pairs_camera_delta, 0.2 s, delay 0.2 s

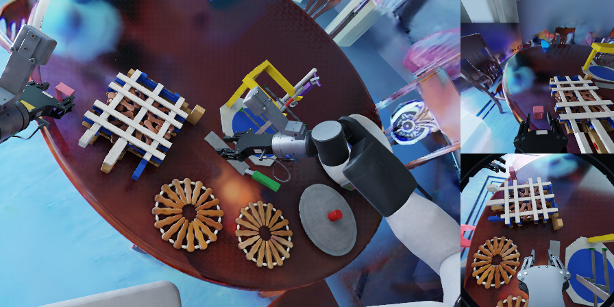R -11 -20 795, -82 2 57, 42 -67 61, 36. L -353 -121 661, 2 -40 92, 83 51 20, 46. Camera 697, 46 -44 -77

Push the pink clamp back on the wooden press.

R: position x=-42 y=-30 z=-23 rotation rx=+0.8 ry=-0.8 rz=-2.9 grip=-5 | L: position x=-2 y=+1 z=+5 rotation rx=+0.0 ry=+0.0 rz=+0.1 grip=+1
